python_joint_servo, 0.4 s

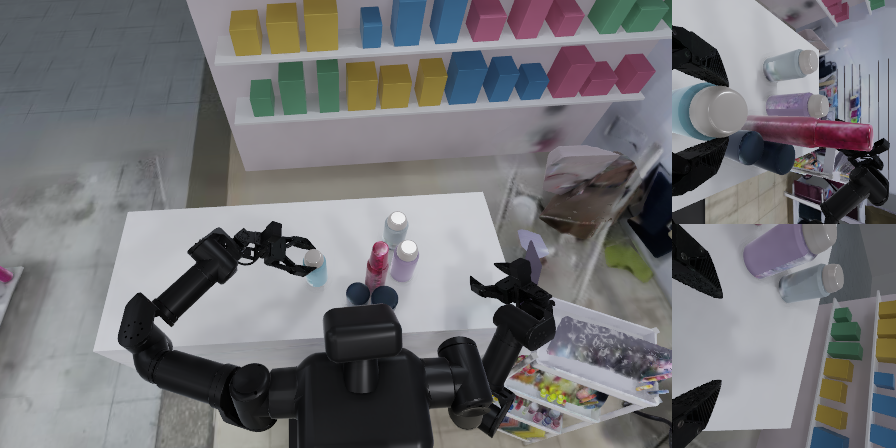R joints 6 -11 -45 -130 26 50 88, 382 -440 113, 75 33 -57, 40 -92 0, 95. L joints 107 111 103 -111 56 17 -52, 421 94 182, -1 -85 -53, -100 0 0, 63. Camera -125 40 1302, 52 -1 -86, -6 -100 -2
right.servo_j([0.110, -0.188, -0.793, -2.266, 0.445, 0.878, 1.536])
right.gripper.move(0.095)
left.servo_j([1.866, 1.932, 1.805, -1.941, 0.970, 0.304, -0.905])
left.gripper.move(0.063)

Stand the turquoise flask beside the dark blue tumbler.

left.servo_j([1.842, 2.101, 1.787, -1.904, 0.964, 0.370, -0.844])
left.gripper.move(0.022)
